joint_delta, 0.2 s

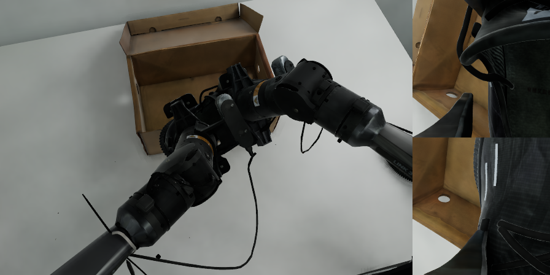R joints 35 94 -86 -1 53 109, 363 -56 214, 41 28 -87, -86 -20 -47, 81. L joints -57 92 -79 36 48 7, 337 12 215, 64 -18 -74, -76 -30 -58, 100. Camera 40 67 810, 42 -10 -90, -22 -98 0

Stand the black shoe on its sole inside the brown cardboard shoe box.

R500500500500500500460 L501499505501497498496
